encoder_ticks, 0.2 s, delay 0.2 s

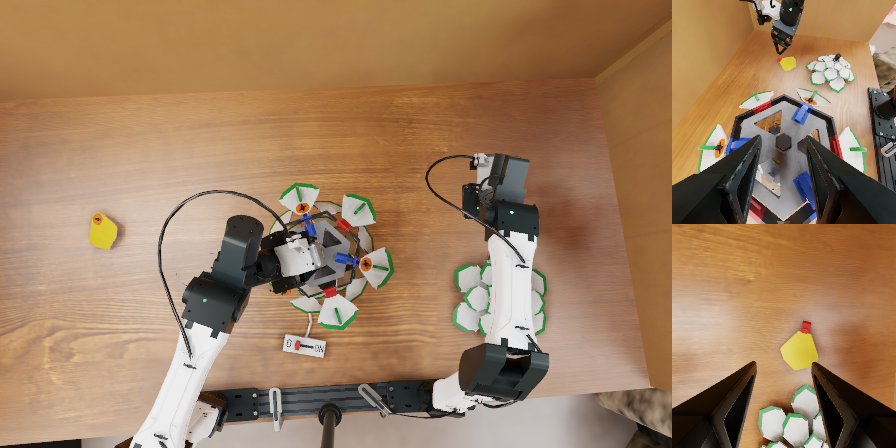R joints -12 113 97 -54 7 -14, 441 -365 138, 32 -19 -93, -3 -98 19, 56. L joints -23 89 81 -44 39 39, 325 1 255, 22 -75 -63, -96 -26 -1, 45. Camera 271 -28 1115, 12 -2 -99, -4 -100 1
1917,3338,3151,1434,2129,1894,56,1782,3063,2969,1548,2488,2495,45

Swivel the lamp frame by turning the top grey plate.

1917,3502,3290,1392,2275,2033,57,1777,3073,2961,1557,2476,2486,46
